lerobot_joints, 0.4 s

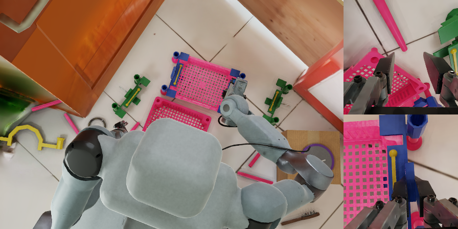R joints -31 59 -50 85 93 -15 52, 438 -107 66, 41 1 -91, 4 -100 0, 10. L joints 115 -83 -31 -115 -139 -32 -28, 139 235 86, 34 0 -94, 62 76 22, 37. Camera 1 -3 1792, 15 6 -99, 37 -93 0
{"right_j1.pos": -30.8, "right_j2.pos": 58.5, "right_j3.pos": -49.8, "right_j4.pos": 84.7, "right_j5.pos": 93.2, "right_j6.pos": -15.3, "right_j7.pos": 52.1, "right_grip.pos": 10, "left_j1.pos": 115.2, "left_j2.pos": -82.6, "left_j3.pos": -30.9, "left_j4.pos": -115.3, "left_j5.pos": -138.7, "left_j6.pos": -32.1, "left_j7.pos": -27.8, "left_grip.pos": 36}

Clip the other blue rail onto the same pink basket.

{"right_j1.pos": -30.9, "right_j2.pos": 58.5, "right_j3.pos": -49.8, "right_j4.pos": 84.7, "right_j5.pos": 93.2, "right_j6.pos": -15.3, "right_j7.pos": 52.2, "right_grip.pos": 0, "left_j1.pos": 114.5, "left_j2.pos": -85.6, "left_j3.pos": -35.0, "left_j4.pos": -114.7, "left_j5.pos": -147.5, "left_j6.pos": -36.0, "left_j7.pos": -28.9, "left_grip.pos": 36}
